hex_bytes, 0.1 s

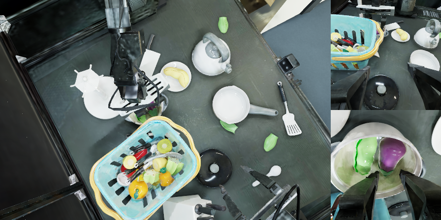R -39 713 130, 19 98 -11, 83 -10 56, 31. L 162 586 -63, -60 34 72, 73 -12 67, 59. Camera 759, 0 99 17, 100 0 0

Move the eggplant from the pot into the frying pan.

7FF8008177FB80D7F2792800800800800800800000
